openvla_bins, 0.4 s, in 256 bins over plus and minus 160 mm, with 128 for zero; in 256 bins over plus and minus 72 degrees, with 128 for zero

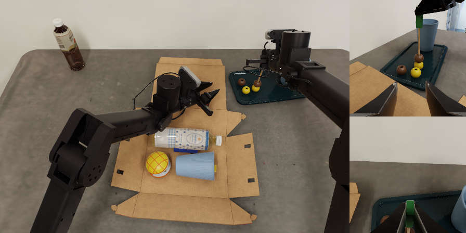R 293 -189 802, -1 -38 93, 100 -2 0, 8. L 120 -89 800, 83 -34 45, 54 69 -48, 31. Camera 718, -1 -57 -82

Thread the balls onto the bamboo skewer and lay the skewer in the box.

127 111 100 128 128 127 0 130 119 118 135 136 122 44
